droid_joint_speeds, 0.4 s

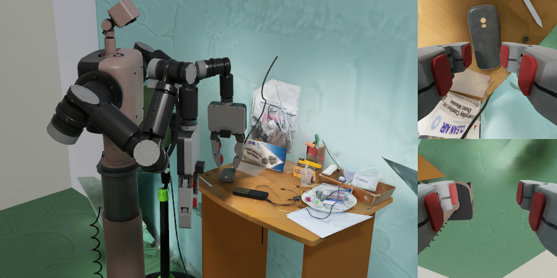R joints -33 72 -116 116 71 -148 -111, 337 -438 138, -1 -2 -100, -5 -100 2, 105. L joints -152 -121 147 -52 -36 112 35, 410 147 54, 3 11 -99, -98 22 0, 53. Camera 530 -1713 842, -10 93 -34, 99 11 0

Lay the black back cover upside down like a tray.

[0.00, 0.00, 0.00, 0.00, 0.00, 0.00, 0.00, 0.00, -0.23, 0.28, -0.35, -0.24, -0.24, 0.32, 0.12, 0.80]
